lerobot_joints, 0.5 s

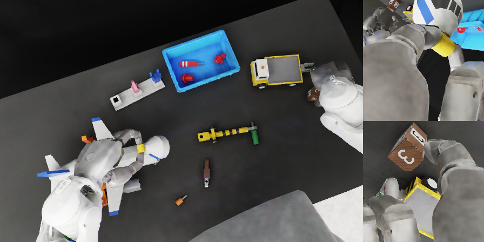R joints 17 -63 59 104 -122 38 -39, 384 -401 75, -14 -31 -94, -91 42 0, 45, tips -47 -72 198, -43 -126 198, -19 -80 96, 0 -82 92, 20 -87 81. L joints 7 -45 75 114 -114 27 1, 384 116 183, -4 -64 -77, 100 -6 0, 15, tips -39 89 192, -39 113 195, -17 78 100, 1 80 93, 21 83 84. Camera 256 60 998, 19 -7 -98, -35 -94 0
{"right_j1.pos": 17.1, "right_j2.pos": -62.6, "right_j3.pos": 58.6, "right_j4.pos": 103.8, "right_j5.pos": -121.5, "right_j6.pos": 37.8, "right_j7.pos": -39.2, "right_grip.pos": 48, "right_thumb_x.pos": -46.7, "right_thumb_y.pos": -71.8, "right_thumb_z.pos": 198.0, "right_index_x.pos": -42.7, "right_index_y.pos": -126.2, "right_index_z.pos": 197.6, "right_middle_x.pos": -19.2, "right_middle_y.pos": -79.8, "right_middle_z.pos": 96.3, "right_ring_x.pos": 0.2, "right_ring_y.pos": -82.1, "right_ring_z.pos": 92.4, "right_little_x.pos": 20.0, "right_little_y.pos": -87.5, "right_little_z.pos": 80.9, "left_j1.pos": 7.4, "left_j2.pos": -44.8, "left_j3.pos": 75.0, "left_j4.pos": 114.3, "left_j5.pos": -113.8, "left_j6.pos": 26.9, "left_j7.pos": 0.8, "left_grip.pos": 15, "left_thumb_x.pos": -39.3, "left_thumb_y.pos": 89.1, "left_thumb_z.pos": 191.9, "left_index_x.pos": -39.2, "left_index_y.pos": 112.7, "left_index_z.pos": 194.7, "left_middle_x.pos": -16.8, "left_middle_y.pos": 78.4, "left_middle_z.pos": 100.1, "left_ring_x.pos": 1.1, "left_ring_y.pos": 79.7, "left_ring_z.pos": 92.8, "left_little_x.pos": 20.9, "left_little_y.pos": 82.5, "left_little_z.pos": 84.4}

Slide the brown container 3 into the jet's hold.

{"right_j1.pos": 13.8, "right_j2.pos": -58.7, "right_j3.pos": 63.1, "right_j4.pos": 102.2, "right_j5.pos": -127.2, "right_j6.pos": 39.1, "right_j7.pos": -36.0, "right_grip.pos": 47, "right_thumb_x.pos": -47.1, "right_thumb_y.pos": -71.0, "right_thumb_z.pos": 198.2, "right_index_x.pos": -42.7, "right_index_y.pos": -126.1, "right_index_z.pos": 197.6, "right_middle_x.pos": -19.2, "right_middle_y.pos": -79.8, "right_middle_z.pos": 96.3, "right_ring_x.pos": 0.2, "right_ring_y.pos": -82.1, "right_ring_z.pos": 92.4, "right_little_x.pos": 20.0, "right_little_y.pos": -87.5, "right_little_z.pos": 80.8, "left_j1.pos": 7.4, "left_j2.pos": -44.8, "left_j3.pos": 75.0, "left_j4.pos": 114.3, "left_j5.pos": -113.8, "left_j6.pos": 26.9, "left_j7.pos": 0.8, "left_grip.pos": 9, "left_thumb_x.pos": -39.4, "left_thumb_y.pos": 88.6, "left_thumb_z.pos": 192.3, "left_index_x.pos": -39.0, "left_index_y.pos": 112.3, "left_index_z.pos": 194.5, "left_middle_x.pos": -16.7, "left_middle_y.pos": 78.4, "left_middle_z.pos": 100.2, "left_ring_x.pos": 1.1, "left_ring_y.pos": 79.7, "left_ring_z.pos": 92.8, "left_little_x.pos": 20.8, "left_little_y.pos": 82.5, "left_little_z.pos": 84.4}
